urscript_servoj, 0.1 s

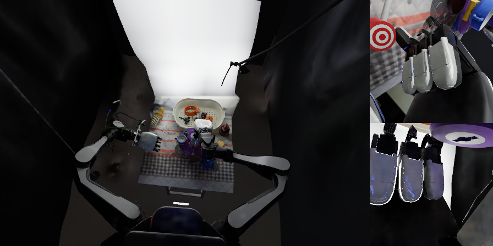R joints -12 -71 46 103 62 -142, 449 -46 123, 13 63 -76, -98 19 0, 70, tips 33 120 73, 35 23 80, 22 74 7, 37 72 -7, 50 71 -23. L joints 34 -61 93 93 -78 30, 422 191 44, 0 -3 -100, -19 -98 3, 34, tips 24 -100 79, 24 -40 80, 19 -76 9, 34 -74 0, 49 -77 -18. Camera -94 -8 1162, 52 1 -86, 4 -100 1
servoj([-0.2131, -1.2476, 0.8038, 1.8038, 1.0744, -2.4794]) # right
rq_move(62) # right
set_thumb([0.033, 0.120, 0.073]) # right
set_index([0.035, 0.023, 0.080]) # right
set_middle([0.022, 0.074, 0.007]) # right
set_ring([0.037, 0.072, -0.007]) # right
set_little([0.050, 0.071, -0.023]) # right
servoj([0.5979, -1.0636, 1.6190, 1.6183, -1.3554, 0.5311]) # left
rq_move(163) # left
set_thumb([0.024, -0.100, 0.079]) # left
set_index([0.024, -0.040, 0.080]) # left
set_middle([0.019, -0.076, 0.009]) # left
set_ring([0.034, -0.074, 0.000]) # left
set_little([0.049, -0.077, -0.018]) # left

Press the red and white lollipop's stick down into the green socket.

rq_move(183) # right
servoj([0.3917, -1.0289, 1.5334, 1.6359, -1.2740, 0.1997]) # left
rq_move(255) # left
set_thumb([0.024, -0.101, 0.079]) # left
